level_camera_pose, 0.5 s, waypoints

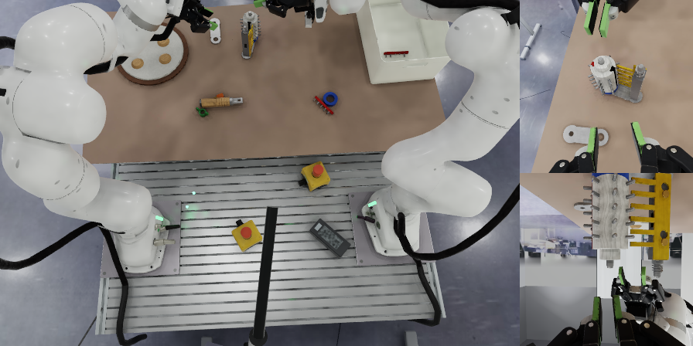R -10 905 831, -96 28 7, -5 8 -100, 17. L -159 927 777, 62 75 24, 32 4 -95, 45. Camera 1083, -1 96 29, 100 1 0
R497726458404528507495508400017 L460732444562575524532504405045

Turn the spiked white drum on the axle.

R512726440414545475541531414017 L475728451538592505487511402046
